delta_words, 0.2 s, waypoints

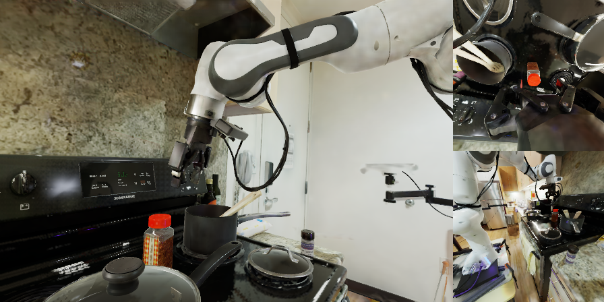R -99 77 568, -22 97 8, -34 0 -94, 88. Camera 295, 0 -2 100, 100 -5 0

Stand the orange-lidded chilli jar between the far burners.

R right 13 up 1 near 5 tipnear 1 tipright 1 close 1
